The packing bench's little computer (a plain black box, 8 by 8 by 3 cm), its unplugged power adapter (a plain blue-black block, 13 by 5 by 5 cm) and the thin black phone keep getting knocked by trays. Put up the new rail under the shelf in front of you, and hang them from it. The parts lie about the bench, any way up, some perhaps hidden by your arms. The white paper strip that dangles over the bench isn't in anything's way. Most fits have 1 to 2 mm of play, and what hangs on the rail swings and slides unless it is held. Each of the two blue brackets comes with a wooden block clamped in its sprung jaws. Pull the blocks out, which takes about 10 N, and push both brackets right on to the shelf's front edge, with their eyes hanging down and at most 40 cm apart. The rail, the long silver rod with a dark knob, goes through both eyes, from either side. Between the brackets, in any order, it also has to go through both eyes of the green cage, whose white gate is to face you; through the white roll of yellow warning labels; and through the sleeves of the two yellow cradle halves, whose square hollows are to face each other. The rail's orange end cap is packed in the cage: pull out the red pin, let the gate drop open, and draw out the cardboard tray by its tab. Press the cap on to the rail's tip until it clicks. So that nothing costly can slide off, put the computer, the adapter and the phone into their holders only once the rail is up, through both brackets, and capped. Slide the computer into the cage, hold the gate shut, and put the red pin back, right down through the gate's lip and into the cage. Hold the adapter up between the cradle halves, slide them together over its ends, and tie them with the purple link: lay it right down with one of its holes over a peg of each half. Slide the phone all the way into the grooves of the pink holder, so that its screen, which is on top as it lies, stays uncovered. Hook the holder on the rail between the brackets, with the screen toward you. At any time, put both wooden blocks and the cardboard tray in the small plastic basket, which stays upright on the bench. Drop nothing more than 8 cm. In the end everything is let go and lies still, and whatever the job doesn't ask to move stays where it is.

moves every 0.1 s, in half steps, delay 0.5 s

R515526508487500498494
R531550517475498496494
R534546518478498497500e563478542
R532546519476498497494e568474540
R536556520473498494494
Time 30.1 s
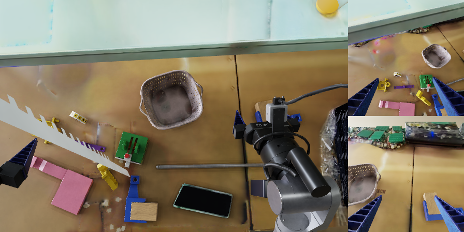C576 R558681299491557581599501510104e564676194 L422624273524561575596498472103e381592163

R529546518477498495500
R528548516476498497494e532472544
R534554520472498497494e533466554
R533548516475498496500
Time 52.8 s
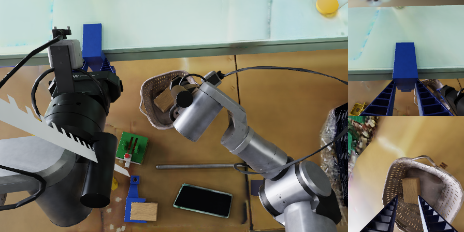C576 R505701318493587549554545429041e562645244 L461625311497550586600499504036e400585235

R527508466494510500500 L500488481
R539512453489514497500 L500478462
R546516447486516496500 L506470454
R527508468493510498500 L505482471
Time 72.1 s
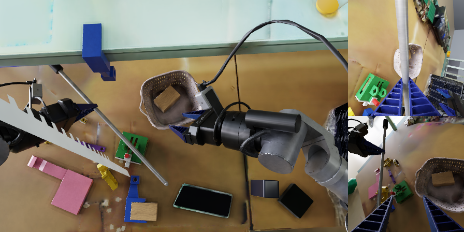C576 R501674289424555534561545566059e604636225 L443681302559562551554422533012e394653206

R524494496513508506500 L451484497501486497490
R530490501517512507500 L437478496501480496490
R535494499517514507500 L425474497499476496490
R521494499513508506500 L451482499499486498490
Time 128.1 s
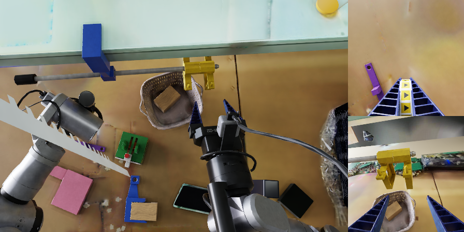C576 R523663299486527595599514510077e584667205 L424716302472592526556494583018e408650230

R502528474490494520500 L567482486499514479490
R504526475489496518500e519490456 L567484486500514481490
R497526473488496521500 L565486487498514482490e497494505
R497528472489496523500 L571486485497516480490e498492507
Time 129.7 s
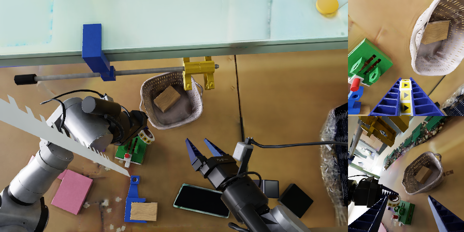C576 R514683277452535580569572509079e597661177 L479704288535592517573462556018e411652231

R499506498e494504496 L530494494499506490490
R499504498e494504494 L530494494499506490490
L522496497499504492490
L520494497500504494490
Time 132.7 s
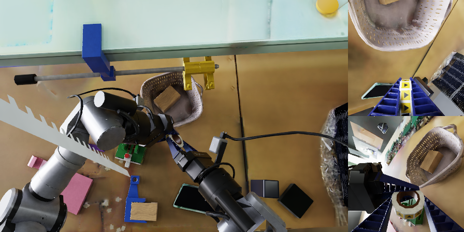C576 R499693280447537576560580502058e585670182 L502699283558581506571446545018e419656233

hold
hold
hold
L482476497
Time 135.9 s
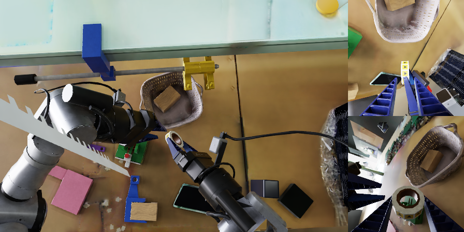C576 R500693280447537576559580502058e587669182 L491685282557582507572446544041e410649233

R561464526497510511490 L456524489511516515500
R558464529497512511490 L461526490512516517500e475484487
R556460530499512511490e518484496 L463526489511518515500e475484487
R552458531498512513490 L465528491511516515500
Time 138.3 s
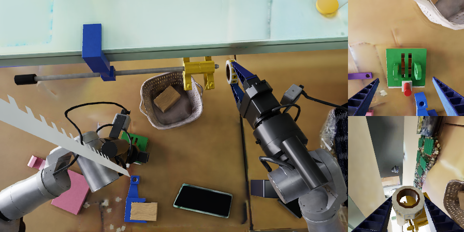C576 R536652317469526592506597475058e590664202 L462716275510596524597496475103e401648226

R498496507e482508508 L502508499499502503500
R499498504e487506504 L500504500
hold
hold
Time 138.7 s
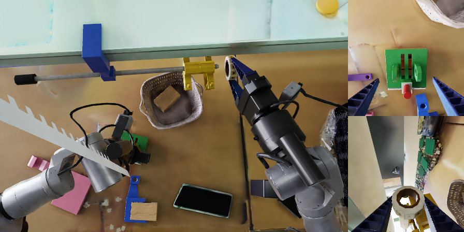C576 R535650319470525592503597475058e588665205 L463717275508597525596498474103e403648227

hold
hold
hold
hold
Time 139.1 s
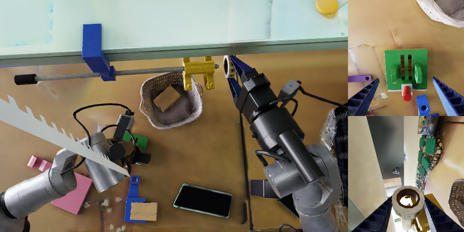C576 R534650320470525592502597474058e586666206 L463718275508597525596499473103e403649227

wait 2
R491498499500502500490
R482498497500504500490
R469496496
R469498496
R466498494
R460498494
R454496496
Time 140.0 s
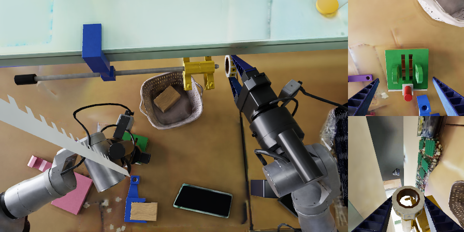C576 R534650320472526593502596474058e585666207 L462718275507597524596500473103e403649227

R452498495
R452498495
R452500495
R452500495
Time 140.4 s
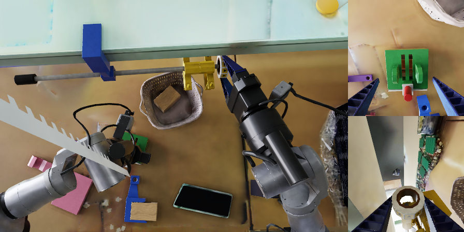C576 R530650320473526593502596474058e581668208 L463718275507597524596500473103e403649227

R452502495
R452500495e487496517
R452500495e492492520
R452502495
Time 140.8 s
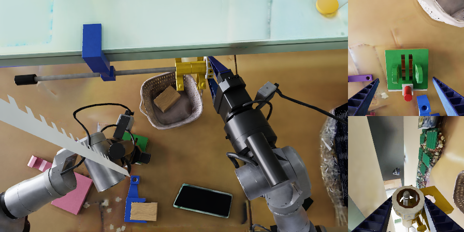C576 R520649319473525593501597474058e574670210 L463718275507597524596500473103e403649227

R452502495
R452502495
R452502495e494488525
R452502495e501484529
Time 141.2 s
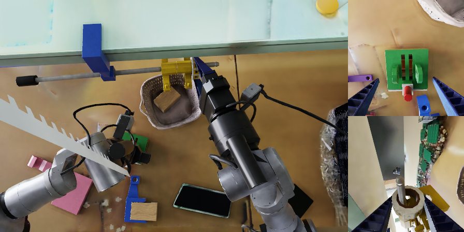C576 R513649319473525593501597474058e569670212 L463718275507597524596500473103e403649227

R452500495
R469500496
R473502496e504488520
R473502496e506484525
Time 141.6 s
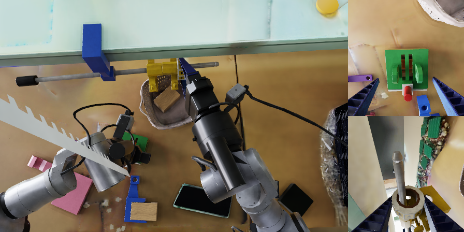C576 R503649318473525593501597474058e563670215 L463718275507597524596500473103e403649227

R469500496
R480500496
R484502497
R484502497e511484522
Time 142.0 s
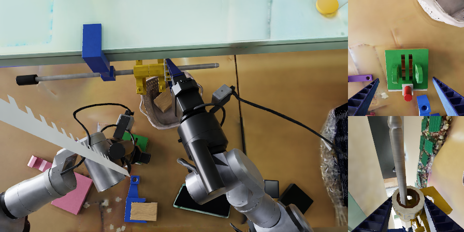C576 R496649318472525593501597474058e562668219 L463718275507597524596500473103e403649227

R482502496e515480527
R482500497
R482500497
R484500497
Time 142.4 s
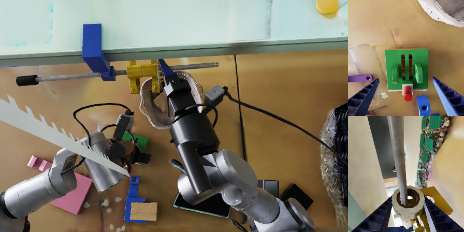C576 R492649318472525593501597474058e562666223 L463718275507597524596500473103e403649227

R486502496e505488515
R491502497e509488514
R495500497
R497502497
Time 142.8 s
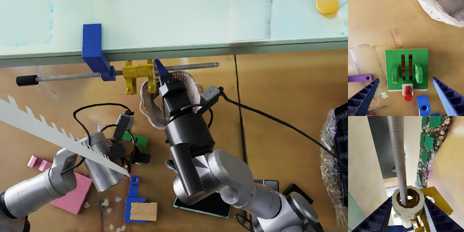C576 R489649317472525593501597474058e564664226 L463718275507597524596500473103e403649227

R497502497
R497502497
R497502497
R497502497
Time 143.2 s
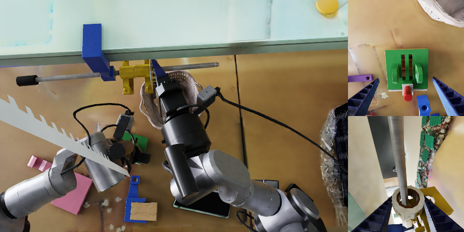C576 R488649317472525593501597474058e564662228 L463718275507597524596500473103e403649227

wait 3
R498502501 L506528506
R498504501 L511554513
R500504500499500498516 L505558509
R503504501499500498516e512488511 L500546506
R510494473500500500513e520494502 L499524503501500502460
R516486448 L499510498501500502460
R513482443 L501502497500500500460
R512488460 L499502498500500500460
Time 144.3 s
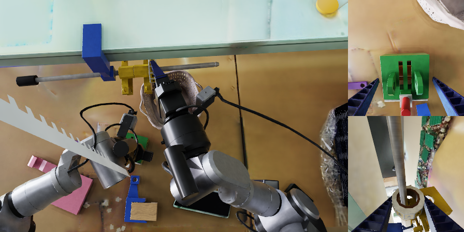C576 R487650317472525593502597474059e564662227 L464725277508597525596500472103e406651227

R507494483 L499488496500500500460
R503498497 L500476494
L501476497
L502480499
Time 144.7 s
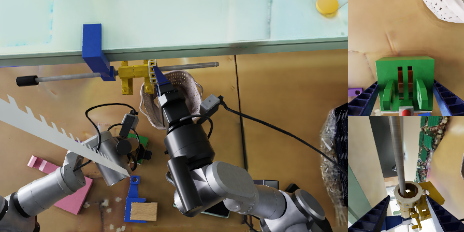C576 R489648310472526592502596474072e567662227 L464729278507597525596500473090e407653227

L501482496
Re505492509 L501482496
Re506492511 L501484496
L501486497
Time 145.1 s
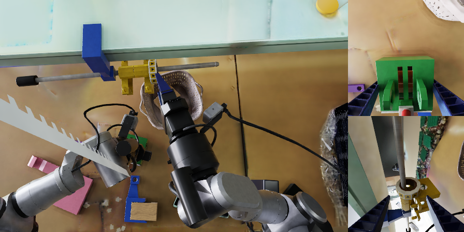C576 R490647307472526592502597474072e568663225 L464726277507597525596500473090e407652227

L501488497
L499488498
L499488498
L502492499
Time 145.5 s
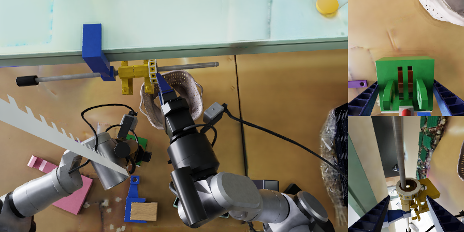C576 R491647307472526593502596474072e569662226 L464724276507597525596500473090e406651227

L503496501
L501496502
hold
hold
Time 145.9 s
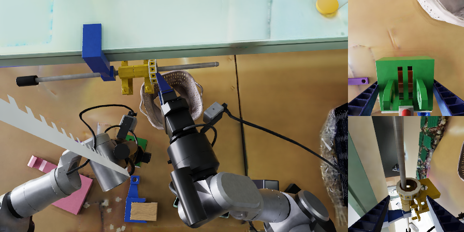C576 R491647307472525593502597474072e569662226 L464721275507597525596500473090e405650227

R512516479499492492489 L488484502500490494490
R526532458499484485489 L478468503498482488490
R532540449501482483494 L472464505498478488490
R529540448501480483500 L476466504497478486490
R525542448499480484500 L476468504497478486490
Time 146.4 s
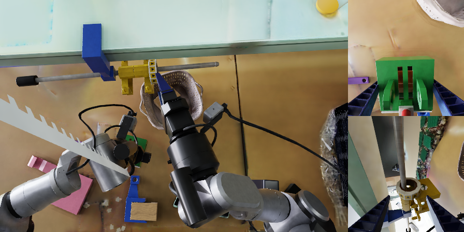C576 R491647307472525593502597474072e570662226 L464721275507597525596500473090e404650227

R523540450499482484500e561488454 L477468506498478488490
R515544449499480485500e556486452 L484472503496480489490
R511548452501478485500 L489476504496478487490
R508548455501480485500 L491480503497480486490
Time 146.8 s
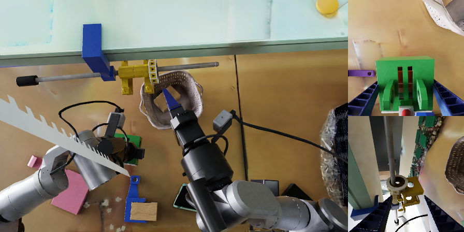C576 R495652300466528590513596475062e580661222 L460716276510596524598494484090e401648225

R500548456500478487500 L497484503496480487490
R492552452499476485500 L503486501496476487490
R495550460499480485500e522488476 L503488503496478489490
R481546462502478487500e508498487 L511490501496482487490
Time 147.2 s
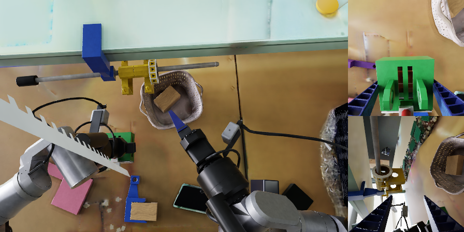C576 R499661289457533584528593478062e593658214 L456709276515596523599484500090e396645222

R469548464503476489500 L514488504495478485490
R468544468501480489500 L511490503494480487490
R460536475501480491500 L516488505494482487490
R444530477504478492500 L523484507494480487490
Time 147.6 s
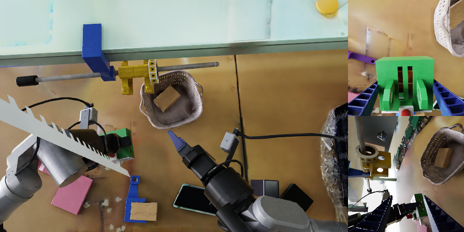C576 R499672278446538575543589485062e602652208 L455705277521595523595474519090e393645219

R440532478503478491500 L526482508494480487490
R459522484500486494500 L519488506497488491490
R486508496 L530480509497486491490
L548470511494480487490
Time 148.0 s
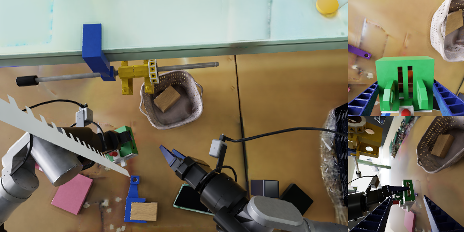C576 R493681271438542566552586494062e602652208 L458703278527593523588466533090e394646218

L549468513494484487490
L538476513494486489490
L529480511497488491490
L526484508497492492490
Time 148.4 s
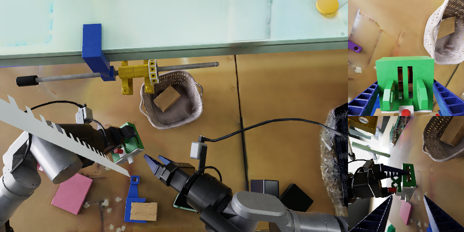C576 R483686267432544559556583502062e598653214 L462700279531592523582462543090e395647219

L521486506498494494490
L518488504499494496490
L515492506497494497490
L512492504
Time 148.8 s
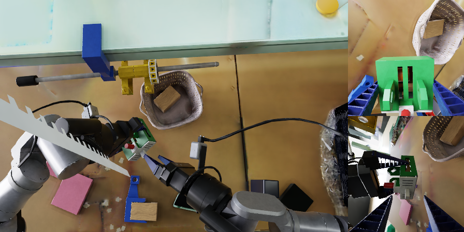C576 R483686267432544559556583502062e598653214 L471694281536590523571457556090e400649224

L509496503499498498490
L511496501499496498490
L511496501
L511494501499498498490e498492507
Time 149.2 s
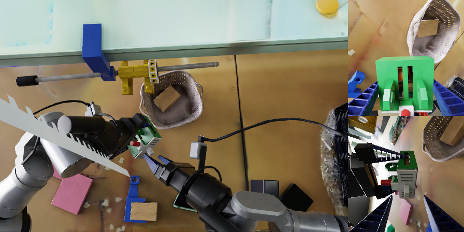C576 R483686267432544559556583502062e598653214 L475692282539589523566456561090e402650225

L509496501e496490506
hold
hold
hold
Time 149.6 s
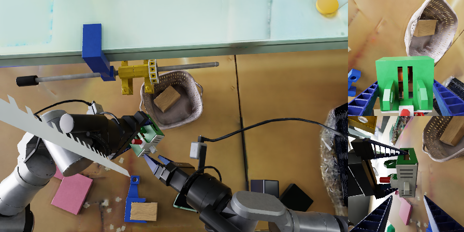C576 R483686267432544559556583502062e598653214 L477691283539589523564456563090e404650227

hold
R478512518503498501500
R459526535
R463526535
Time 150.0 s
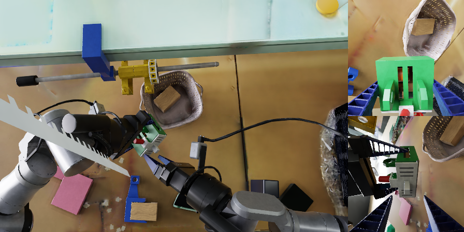C576 R483686267432544559556583502062e597654214 L479690283540589523563455563090e404649228

R471518527
R485508513500500500460
R497502503500500500460
R500500500500500500460
R500500500500500500463
R500500500500500500463
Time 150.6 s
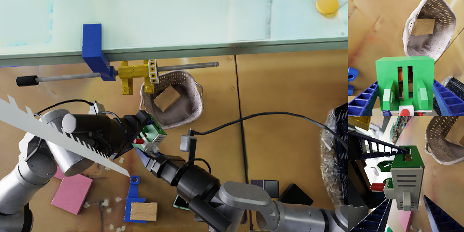C576 R476690273432543559555583503062e592657217 L479690283540589523563455563090e404648228

R500500500500500500463
L500500500500500500514
L500500500500500500514
L500500500500500500511
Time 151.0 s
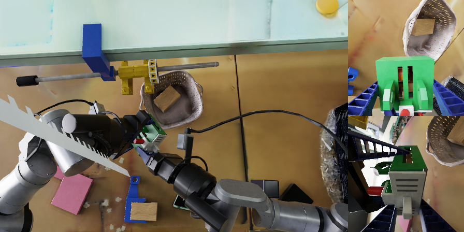C576 R475691274432543559555583503038e590657218 L479690283540589523563455563090e404648228

hold
hold
hold
hold
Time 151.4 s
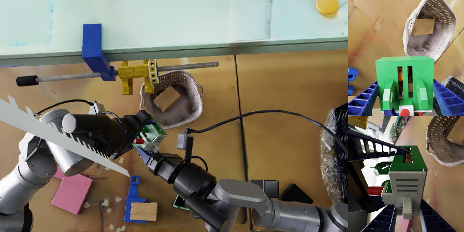C576 R475691274432543559555583503038e590657218 L479690283540589523563455563091e404648228

L487474492
L477452487
L478446491
L490468495
L491474497e482474502
L489472493e477468501
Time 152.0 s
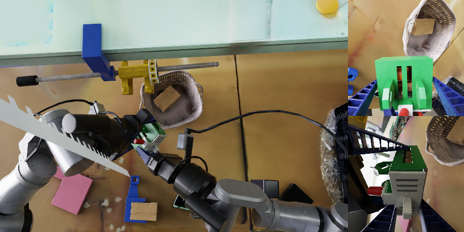C576 R475691273432544558556583503038e590657218 L478689282540589523563456564103e403648228

L490474495
L492480494
L492482496
L495484497
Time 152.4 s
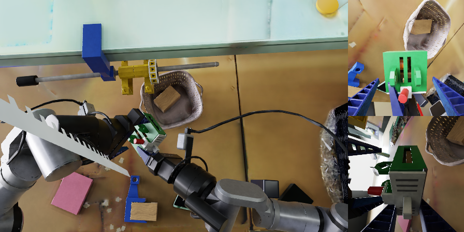C576 R475691273432544558556583503038e590657218 L474681281540589523563455564103e400644228

L497486497e487478500
L497488499e485476499
L497492497
L497492497
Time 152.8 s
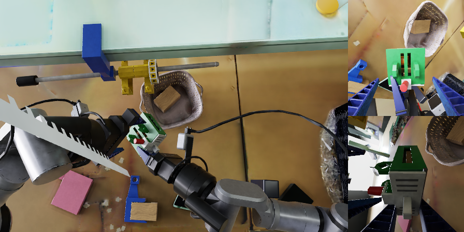C576 R475691273432544558556583503038e590657218 L472677279540589523563455564103e396639228

L497490497
L497494499
hold
hold
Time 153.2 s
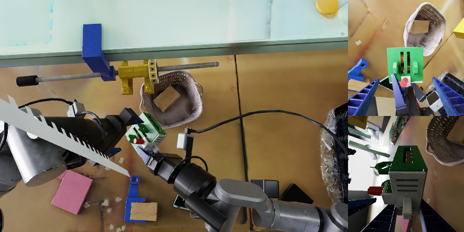C576 R475691273432544558556583503038e590657218 L471674279539589523563455564103e395636228

hold
R527488510501506504490 L496496493503510501492
R553476520503514508490 L491494486506520504492
R563474525503518509490 L487494485506522506495
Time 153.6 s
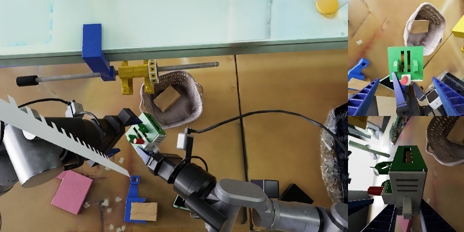C576 R475691273432544558556583503038e591657218 L471673279540589523563455564103e394635228

R539482515501512508490 L492496490503514503500
R540482514500512506490 L492496490503514503491
R554474518503516509490 L489494485506520504491e485478492
R563474523503518509490e524502446 L487492485506520504495e482474491
R540486514500512506490 L492498490503514503500
R541482516503512508490 L494498489505514503491
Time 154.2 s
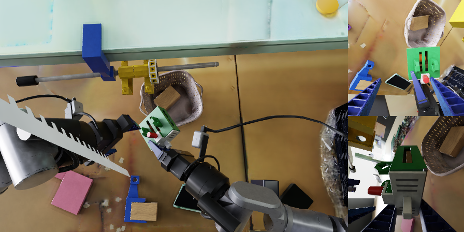C576 R484687277435539565552586500038e595656213 L469672276540589521571455554095e393634227

R554476518503514509490 L491496484506520504491
R565474523501516510490 L488492483506522506495
R541482516500510506490 L492494490504514505500
R541482516502510506490 L492496490505514503500
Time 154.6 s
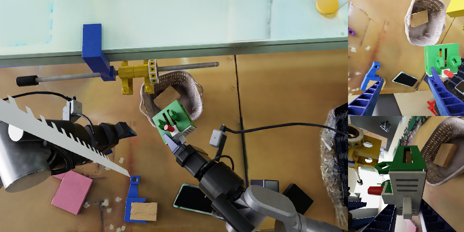C576 R495682281441535573546589495038e600656204 L467671274540590519579456542086e390630225

R554476518501514510490 L491498486506520504500e488482489
R565474523501516510490 L490498482506522504500e486480490
R540482514502510506490 L494500487503514503500
R541482516501512508490e499502473 L494504487505514503500
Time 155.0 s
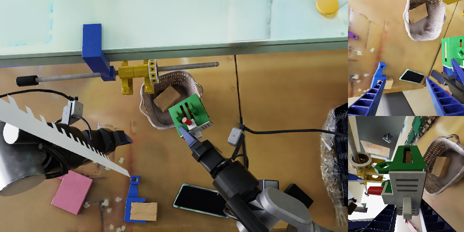C576 R506678285446530579539592492038e604655197 L465670271539590517585457530078e389628224

R551476521500514513490e500502468 L492504484507520502500
R561472526502516512490 L493506479507522502500
R542482518500510506490 L496504487505514503500
R530478526499510509490 L497508484505514503500
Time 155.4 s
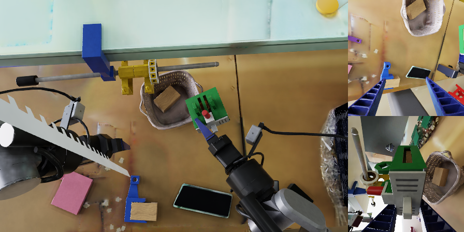C576 R515673289451526583533594490038e606653192 L463669268539591516589459517078e387626223

R530464540500516513490 L496512480507520502500
R536456551501518515490 L494516477507522502500
R521476531501510508490 L496510487504514501500
R501476535500508506490 L497512486504512501500
